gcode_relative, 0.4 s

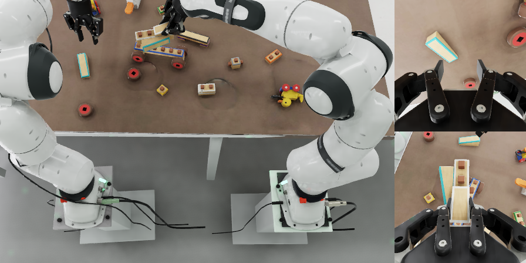R 459 96 222, -6 56 -83, 97 23 8, 32. L 478 380 130, -35 3 -94, -30 -95 8, 56. Camera -275 -21 1153, 36 0 -93, 1 -100 0

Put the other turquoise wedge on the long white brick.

T1 G91 G1 X-0.1 Y0.1 Z0.6 A0.1 B-0.7 C0.3 S0.0
T2 G91 G1 X1.6 Y29.6 Z-24.7 A3.4 B4.0 C15.1 S55.6
